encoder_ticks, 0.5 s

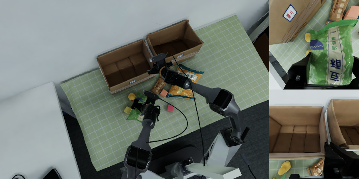R joints 34 126 -100 -39 35 57, 524 -56 155, 68 2 -73, 3 -100 0, 7. L joints -38 103 -63 21 41 -11, 320 103 106, 31 4 -95, -65 -72 -25, 92. Camera 94 238 1312, 27 -10 -96, -37 -93 0
2440,3480,914,1602,2448,2697,7,1611,3221,1336,2290,2519,1924,92

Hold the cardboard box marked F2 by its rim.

2440,3480,914,1602,2448,2697,3,1630,3189,1293,2245,2572,2009,89
